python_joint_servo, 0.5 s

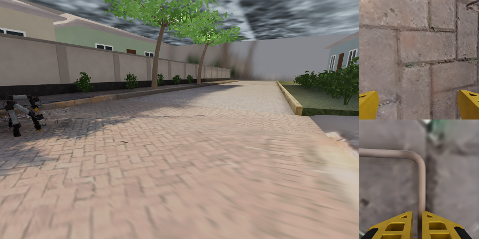R joints -21 80 40 -36 0 0, 242 -403 33, 23 -9 -97, -36 -93 0, 4. L joints 3 93 90 -74 27 20, 335 254 218, 23 -44 -87, -39 -86 34, 71. Camera -216 -3563 759, 69 69 -22, 71 -71 0
right.servo_j([-0.365, 1.391, 0.701, -0.628, 0.005, 0.005])
right.gripper.move(0.004)
left.servo_j([0.057, 1.621, 1.573, -1.291, 0.475, 0.352])
left.gripper.move(0.071)

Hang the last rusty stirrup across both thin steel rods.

right.servo_j([-0.036, 1.149, 0.820, -0.874, 0.046, 0.045])
right.gripper.move(0.000)
